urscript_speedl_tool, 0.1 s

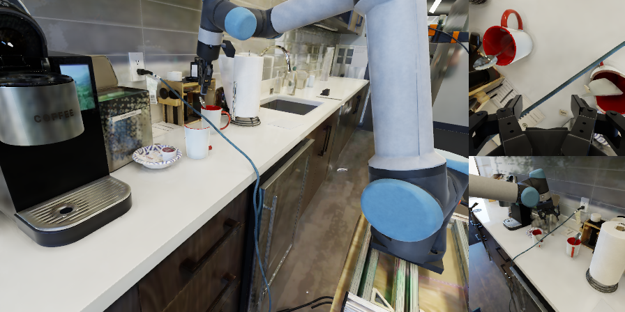R -104 152 936, -16 95 26, 23 29 -93, 62. Camera 378, 3 41 91, 100 -6 0

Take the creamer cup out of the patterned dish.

speedl(in_tool([-0.036, 0.000, -0.021, -0.07, 0.03, 0.07]), a=5)
rq_move(69)
